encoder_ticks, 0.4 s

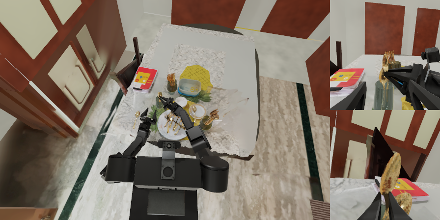R joints -35 1 29 -53 5 27 -24, 586 64 157, 57 81 14, 75 -59 30, 9. L joints 5 -21 -34 103 24 20 10, 454 116 196, 94 -26 23, -28 -96 8, 56. Camera -132 13 1248, 49 1 -87, 4 -100 1
1645,2062,2375,1450,2110,2359,1771,9,2104,1807,1662,3219,2316,2276,2162,56

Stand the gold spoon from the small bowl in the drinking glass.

1645,2063,2386,1477,2122,2347,1749,0,2104,1807,1662,3219,2316,2276,2162,56
